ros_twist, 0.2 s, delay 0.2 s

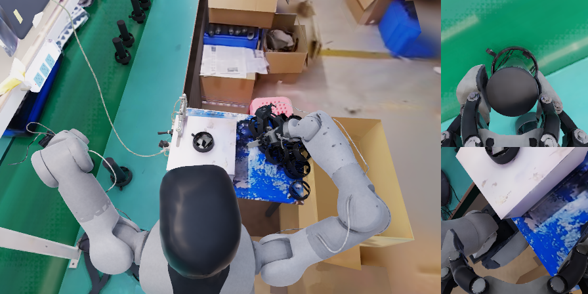R 438 -175 304, 13 69 -71, 70 -58 -43, 125. L 382 624 144, 21 48 -85, 92 -40 0, 56. Camera -83 -49 1163, 49 1 -87, 7 -100 3

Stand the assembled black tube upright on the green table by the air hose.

right_twist: {linear: {x: 0.000, y: 0.000, z: 0.000}, angular: {x: 0.00, y: 0.00, z: 0.00}}
right_gripper: {position: 0.126}
left_twist: {linear: {x: 0.060, y: -0.061, z: 0.174}, angular: {x: -0.01, y: 0.01, z: -0.12}}
left_gripper: {position: 0.027}
